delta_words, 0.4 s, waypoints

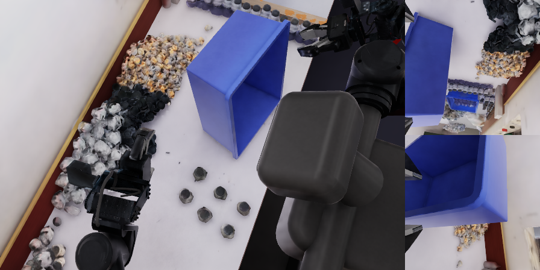R 273 868 595, -81 58 8, 25 22 94, 57. L -121 846 294, 25 57 78, 9 -82 57, 105. Camera 1195, 0 93 36, 100 0 0

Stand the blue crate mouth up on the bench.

R left 2 down 49 near 4 tipaway 19 cw 15 tipleft 22 close 7 L left 88 down 27 near 90 tipaway 3 ccw 21 tipright 5
